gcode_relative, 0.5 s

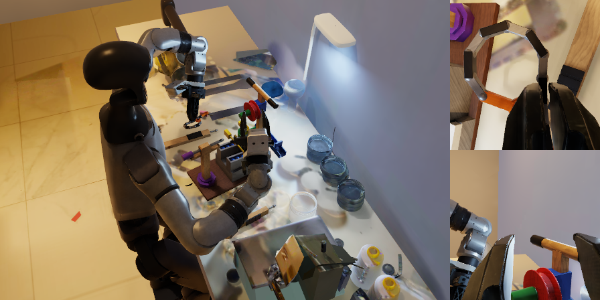R 281 -65 291, 26 89 39, 95 -29 4, 38. L 186 176 86, -30 -56 -77, -36 81 -45, 5. Camera -43 -771 1028, 22 63 -75, 94 -33 0

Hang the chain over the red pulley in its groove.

T1 G91 G1 X3.8 Y52.8 Z12.4 A-7.4 B2.6 C5.6 S22.2
T2 G91 G1 X10.0 Y-16.1 Z7.9 A-8.3 B0.4 C6.0 S0.0
